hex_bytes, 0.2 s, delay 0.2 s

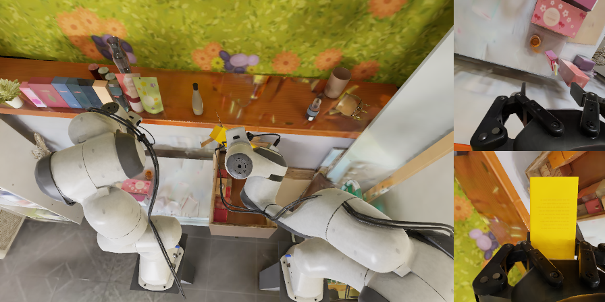R 74 824 512, 9 76 65, -53 59 -61, 61. L -429 1023 620, -6 99 12, -97 -3 -23, 75. Camera 1288, 2 86 51, 100 -2 0

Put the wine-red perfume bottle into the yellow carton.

800800800800800800C4E7E68668CB7EC7F1765240
